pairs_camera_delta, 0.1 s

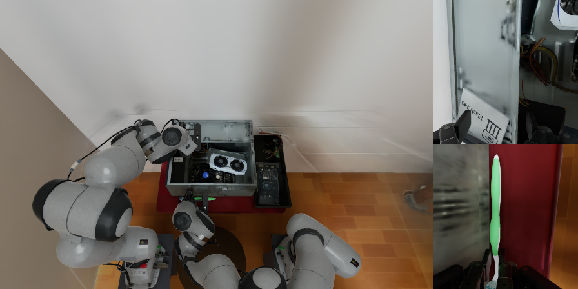R -130 282 1217, 0 0 100, 0 100 0, 15. L -163 -36 1194, 0 -2 100, 0 100 2, 73. Camera 1222, 0 -48 -88

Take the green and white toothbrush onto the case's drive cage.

R: position x=+1 y=-2 z=+4 rotation rx=+0.7 ry=+0.4 rz=-0.1 grip=+1 | L: position x=+1 y=+0 z=+1 rotation rx=-0.2 ry=+0.0 rz=+0.0 grip=+1
